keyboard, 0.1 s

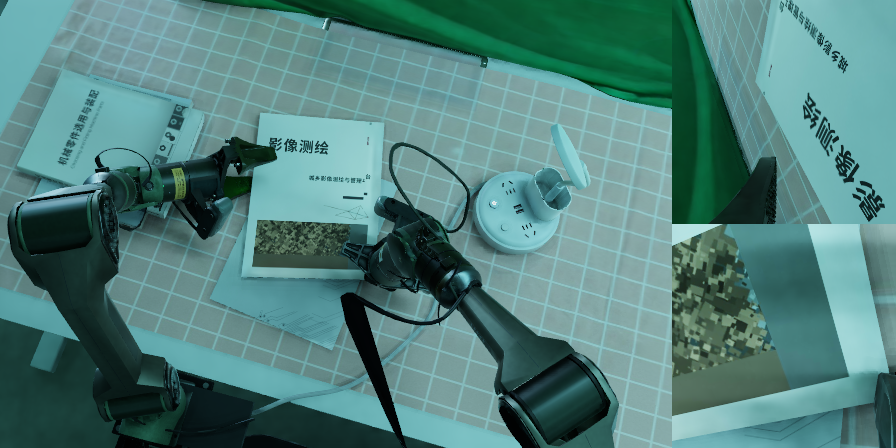R 63 1009 241, -18 98 5, 91 19 -37, 0. L -124 980 408, 83 44 33, -41 90 -15, 89. Camera 1032, 0 95 31, 100 0 0

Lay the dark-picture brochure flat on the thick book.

L> d1 r3
